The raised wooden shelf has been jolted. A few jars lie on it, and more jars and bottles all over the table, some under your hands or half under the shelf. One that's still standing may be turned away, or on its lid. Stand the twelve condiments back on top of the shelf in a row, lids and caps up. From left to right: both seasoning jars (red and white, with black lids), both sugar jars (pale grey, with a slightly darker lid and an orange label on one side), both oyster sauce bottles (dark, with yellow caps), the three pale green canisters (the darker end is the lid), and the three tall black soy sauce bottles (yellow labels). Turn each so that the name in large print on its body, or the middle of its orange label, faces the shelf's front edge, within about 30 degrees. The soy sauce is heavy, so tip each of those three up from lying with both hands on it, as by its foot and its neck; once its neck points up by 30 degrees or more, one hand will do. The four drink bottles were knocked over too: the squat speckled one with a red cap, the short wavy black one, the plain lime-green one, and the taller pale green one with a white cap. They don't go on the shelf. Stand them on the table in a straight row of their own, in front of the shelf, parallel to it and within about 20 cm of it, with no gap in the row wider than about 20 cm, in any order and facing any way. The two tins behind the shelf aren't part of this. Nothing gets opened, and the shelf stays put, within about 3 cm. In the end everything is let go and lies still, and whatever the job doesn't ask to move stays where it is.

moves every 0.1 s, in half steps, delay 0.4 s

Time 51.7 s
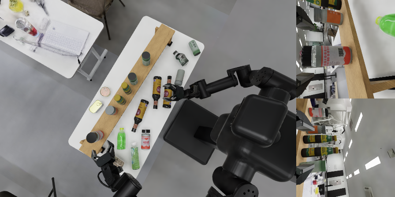C582 R520720294404472506504508600072e649715312 L428718217451547573417500445089e519649138

L499506493
L500504496
hold
hold
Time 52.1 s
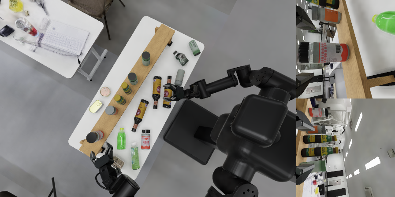C582 R520720294404472506504508600072e649715312 L426720215454549574415500447089e518649140

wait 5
L495506507
L490512513
L482526529
L474536537498498499500
L474540543
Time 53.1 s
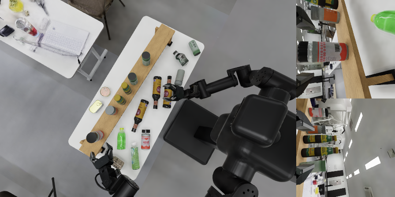C582 R520720294404472506504508600072e649715312 L426720214454549574415500447089e517649141

L471538545
L476530538
L484524530
L489514517
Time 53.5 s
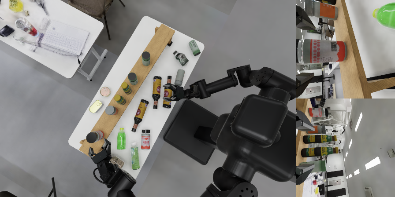C582 R520720294404472506504508600072e649715312 L421725220454550574415500447089e512650148

L495508513
L496502505500500500460
L499498504500500500460
L499498502500500500463
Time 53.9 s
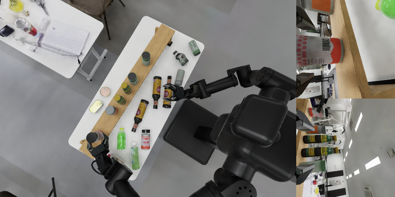C582 R520720294404472506504508600072e649715312 L417731227454550573416500446089e507653157

L499498502500500500481
L499498502500500500481
L499498502500500500481
L499490502
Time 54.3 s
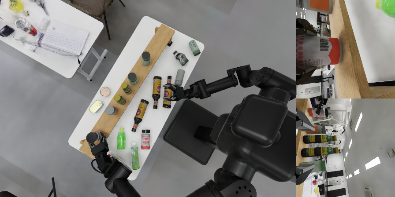C582 R520720294404472506504508600072e649715312 L416732228454550573415500447062e507654159

L499482502
L498464499
L496450499
L496442500
L497442503
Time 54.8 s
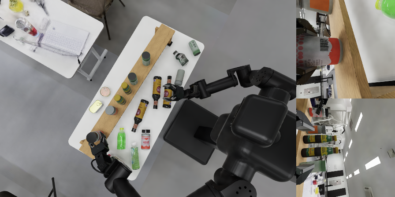C582 R520720294404472506504508600072e649715312 L417731228454551573415500447062e507653159

L497454503
L497466503
L497482501
L497490501
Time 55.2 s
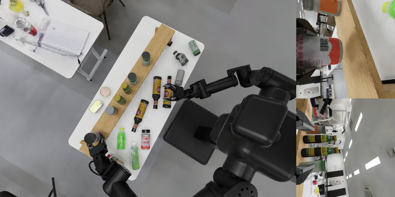C582 R520720294404472506504508600072e649715312 L417723228454551573415500447062e508649155

L498496499
L498496499
L497494501
L497494501
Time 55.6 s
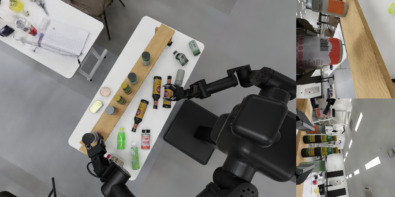C582 R520720294404472506504508600072e649715312 L417718228454551573415500447062e509647154

L497496501e502508494
Le502508494
hold
hold
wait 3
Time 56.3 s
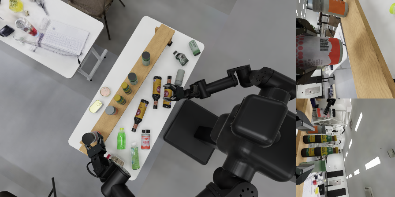C582 R520720294404472506504508600072e649715312 L416718229454550573415500447062e509648153

hold
hold
hold
hold
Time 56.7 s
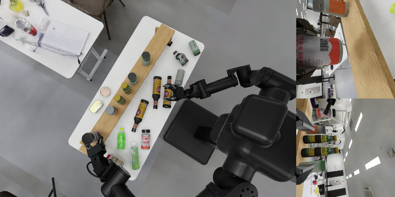C582 R520720294404472506504508600072e649715312 L416718229454550573415500447062e509648153

R497500501502496501518 L511496504502502501490
R496500505503494499518 L520494508504504501490
R489502511508488497512 L543486522507508503490
R482500512513480494500 L559480530509512504490
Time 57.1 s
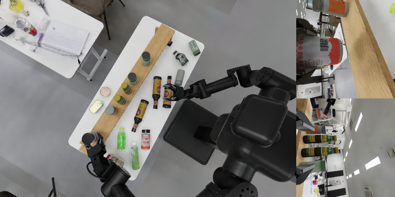C582 R520720294404472506504508600072e649715313 L416718229454550573415500447062e509648153

R487498512510486497500 L546484525507510503490
R487498512510486497500 L544484524507510503490
R483502510510480496500 L557480529509512504490
R480500518513480494500 L565480532511514504490
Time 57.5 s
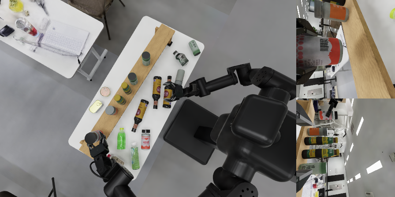C582 R519721295403474499497505600089e648714316 L422716231456548576414500450062e511648149

R481500516515480495500 L566480533511514504490
R483500517515480495500 L566482533511514504490
R482500519513482494500 L565482532511514504490
R481500516512480496500 L563488536509514504490
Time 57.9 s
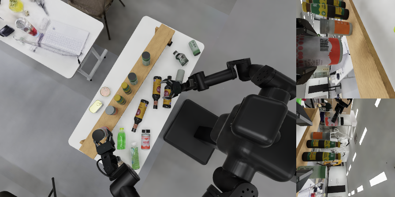C582 R516721297404478485485498599090e646711322 L432713236461542582410500457062e515648144

R481500514512478496500 L566494539509516504490
R483500517513482494500 L563496541512516503490
R483498515515482495500 L561500542512514503490
R486498514515480495500 L563504547511516504490
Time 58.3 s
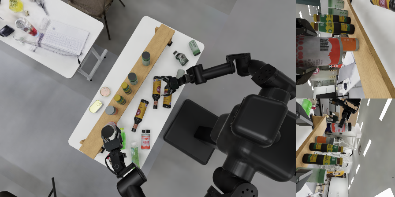C582 R512722299406484469470490595090e642707329 L445709242467534588406499465062e518649140

R485498516512480496500 L564504550509518504490e490518513
R485500516512480496500 L563506547509516504490e490520513
R483500515513482494500 L562502549514516503490
R482496512511482494500 L562504549512518503490
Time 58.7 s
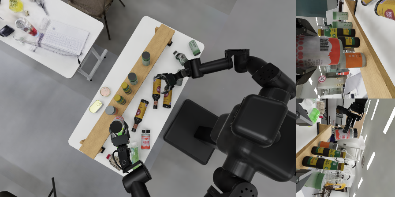C582 R509722301412491454456483588090e637704333 L456708250475525593403498475062e517651141

R485496511512480496500 L560506550509518504490
R485498511512480496500 L555508550511516504490
R485496509512480496500 L554510548511516504490
R486496507512480496500 L552516549509516504490
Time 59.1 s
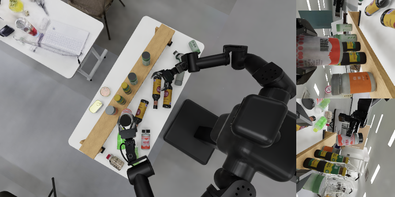C582 R507723304419499442443478579090e631701337 L468708259486517597401496486062e515654145

R488496508512480496500 L547518555511516504490
R488496508510480496500 L545518555511516504490e485540548
R488496508513480494500 L543522554509516504490e489546549
R489496506512482496500 L540524555512514503490
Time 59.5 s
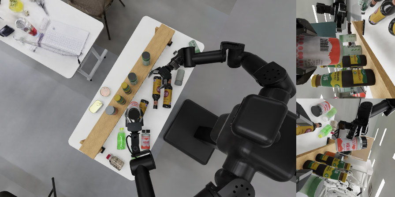C582 R505724305429508430431474568090e624698339 L479709269496509600400492497062e511658152

R491496505512482496500 L539522554511514504490
R495498502507488499500 L525516534506510502490
R494496504504492500500 L519510527506508502490
R497500501506490496500 L519510527506508502490
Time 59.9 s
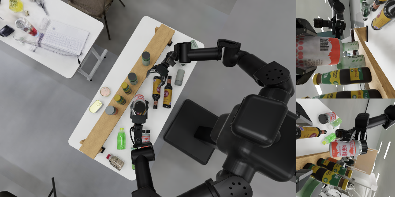C582 R503724307440517422421472554090e616695339 L487713280507501600401488507062e507665162

R496498500507490499500 L525512529506508500490
R496496500504492500500 L519508523504506500490
R497498501503492499500 L517506517504506501490
R499498502503494499500 L511502515504506501490
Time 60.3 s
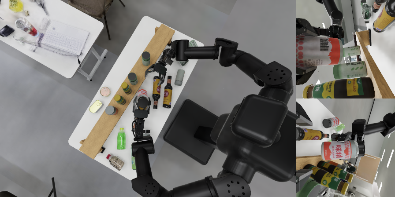C582 R502724307447522418416471546090e611693339 L492716288513497599402485513062e506671171

R497498501503496499500 L512504513
R500500500503494499500 L512502513504504501490
R500500500503494499500 L514502514
R498498499503496499500 L512502513503504499490
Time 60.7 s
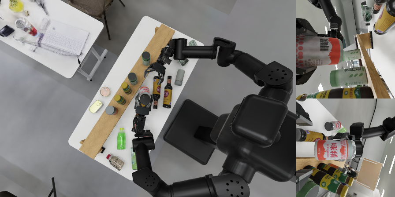C582 R502724308452525416413471541090e607692338 L495718292518494598403484516062e506675176

L508500507
L505498504
L506498502
L506498502
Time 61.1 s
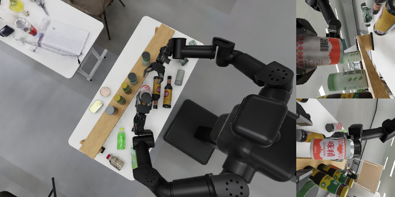C582 R502724308455527415412471538090e605691338 L496719294520493598403483518062e507676179

L504498501
hold
hold
R495504491
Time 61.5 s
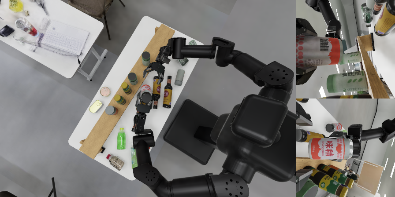C582 R501724308455527415412471537090e605691338 L497719295520493598403483519062e507677180

R490506483
R480510464500498500500
R477514456
R479510461
R483508472
R486508477
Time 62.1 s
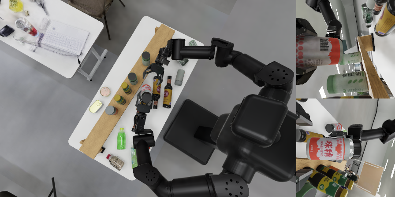C582 R500725305456528415411471536090e603692337 L497719295521492598403483519062e507677180

R487506478
R490504483
R491504485501500498500
R492504488
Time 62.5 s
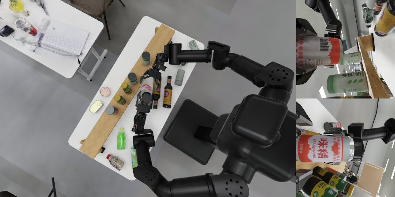C582 R496727298457528414411471535090e600693333 L497719295521492598403483519062e507677180

R492502488
R492504488
R492504488
R494502493500502500460
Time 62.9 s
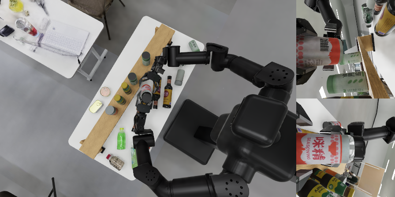C582 R495728294457528414411471535090e598693332 L497719295521492598403483519062e507677180

R498500499500502500460
R500500500500500500462
R501502503500500500481
R501502503500500500480
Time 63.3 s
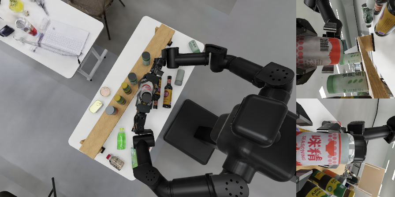C582 R493729292457529414411471535085e597693330 L497719295521492598403483519062e507677180

R501502503500500500480
hold
hold
hold
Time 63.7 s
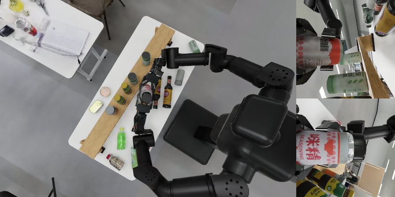C582 R493729292457528414411471535062e597693330 L497719295521492598403483519062e507677180

hold
L500500500500500500526
R500500500 L500500500502500501526
L501502498500500500521
R498492495 L501510496497500501506
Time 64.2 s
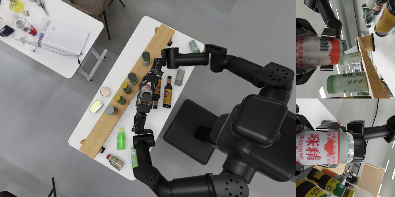C582 R493729292457528414411471535062e597693330 L497719295521492598403483519062e507677180

R499494497 L500508489
R498496499 L498506484
R496498499501502503490 L494506465
R493498497502506505490 L492506449
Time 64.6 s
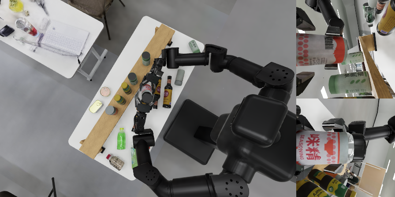C582 R493730292457529415411472535062e597693330 L497718295521491597403483519087e507677180

R490500494503514510490 L487510436499500497500
R486504492504522512490 L488508433500498496500
R485506490503526514490 L492506441499492491500
R483504489504530517490 L494504450499488487500
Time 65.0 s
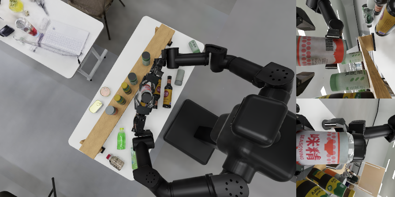C582 R492729292455528415412470537062e598694331 L496718290521492597403482519087e507676177

R483504489503530519490 L498498467499482482500
R486502488503530519490 L501494477498478478500
R487502490504532517490 L506492481502478475500
R489500489503530519490 L503492482502476475500
